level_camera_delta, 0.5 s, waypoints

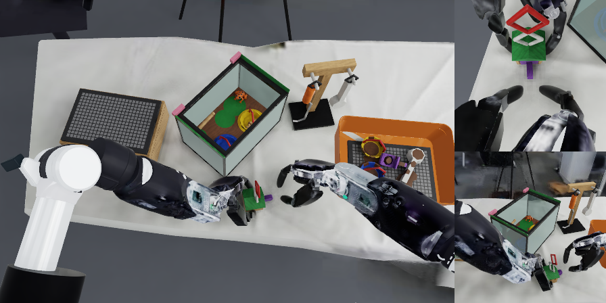R 117 732 194, -53 84 -15, -16 7 98, 22, tips 20 4 147, 13 49 145, 0 30 93, -13 21 91, -33 33 92. L 55 755 181, 77 64 5, -7 1 100, 39, tips 19 4 149, 29 66 138, 28 31 78, 40 30 74, 52 31 72. Camera 770, 0 93 37, 100 0 0

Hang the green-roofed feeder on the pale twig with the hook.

R509493503500500500506t500500500i500499500 L500500500500500500483t500500500
